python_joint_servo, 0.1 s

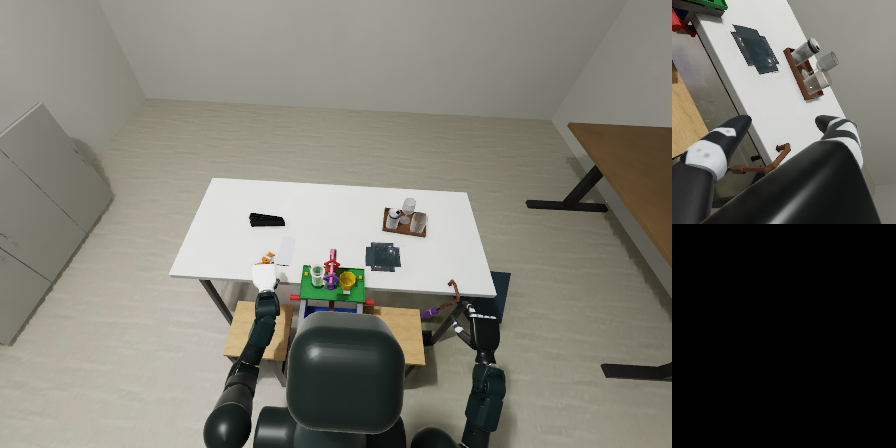R joints 3 -29 -34 -25 -39 -4 14, 393 -379 205, 84 39 -38, 53 -43 73, 51, tips 10 62 189, 26 129 188, 7 87 132, -14 98 127, -34 112 121. L joints -29 14 -9 -13 100 23 -48, 526 271 81, 57 -9 -81, 75 46 48, 47, tips 9 94 187, -1 144 196, 15 94 146, 37 102 140, 57 114 132. Camera -41 1 1134, 62 4 -78, 10 -99 2
right.servo_j([0.050, -0.507, -0.596, -0.439, -0.687, -0.066, 0.236])
right.gripper.move(0.051)
right.move_thumb(0.010, 0.062, 0.189)
right.move_index(0.026, 0.129, 0.188)
right.move_middle(0.007, 0.087, 0.132)
right.move_ring(-0.014, 0.098, 0.127)
right.move_little(-0.034, 0.112, 0.121)
left.servo_j([-0.510, 0.238, -0.154, -0.232, 1.739, 0.399, -0.840])
left.gripper.move(0.047)
left.move_thumb(0.009, 0.094, 0.187)
left.move_index(-0.001, 0.144, 0.196)
left.move_middle(0.015, 0.094, 0.146)
left.move_ring(0.037, 0.102, 0.140)
left.move_little(0.057, 0.114, 0.132)

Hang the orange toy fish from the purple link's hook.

right.servo_j([0.053, -0.509, -0.593, -0.437, -0.690, -0.068, 0.239])
right.gripper.move(0.054)
left.servo_j([-0.585, 0.227, -0.031, -0.097, 1.630, 0.422, -0.851])
left.gripper.move(0.052)
